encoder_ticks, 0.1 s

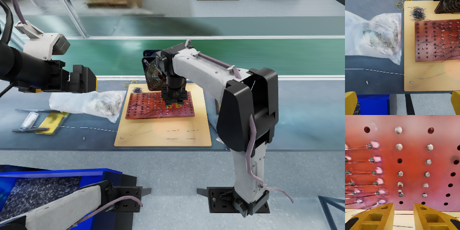R joints 32 126 111 -75 -1 29, 360 4 88, 0 3 -100, 6 -100 -3, 18. L joints 14 78 98 -84 7 12, 278 278 303, 46 -1 -89, 0 -100 1, 94. Camera 45 4 550, 50 1 -87, 1 -100 -1
2416,3479,3314,1195,2037,2378,18,2205,2930,3164,1096,2128,2188,94

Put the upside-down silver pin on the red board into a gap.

2423,3495,3333,1205,2052,2392,18,2205,2930,3164,1096,2128,2188,94
